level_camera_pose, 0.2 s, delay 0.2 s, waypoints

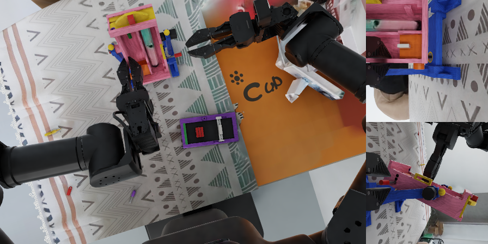R 31 695 209, -93 26 -26, -24 8 97, 19. L -145 668 158, -23 49 84, -97 0 -26, 7. Camera 808, 1 100 -1, 100 -1 0
R508674302407526474476508597019 L464667290477549584403500474007

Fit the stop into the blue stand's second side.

R508674302407526474475509596020 L464668291476538590403500475000
